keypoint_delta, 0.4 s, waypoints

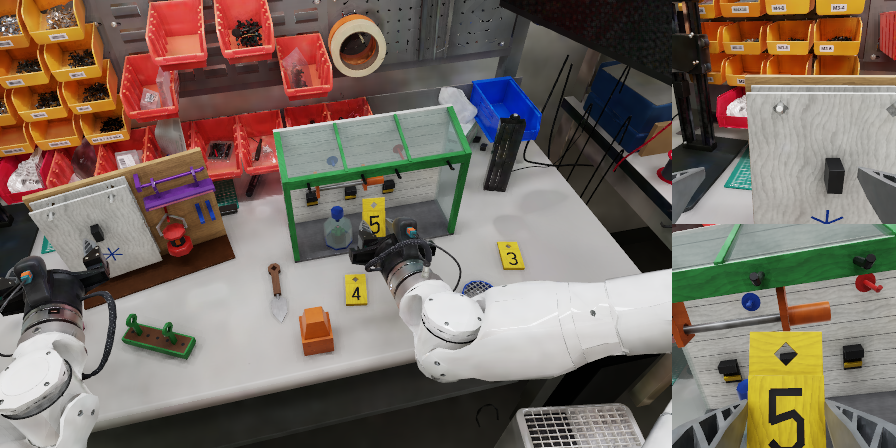R 52 621 576, -26 23 94, 96 16 23, 41. L -469 563 477, -40 16 90, 91 0 41, 82. Camera 774, -3 73 69, 100 3 0

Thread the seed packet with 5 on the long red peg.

R547534540545465516467450498 L500502501503497502496498497
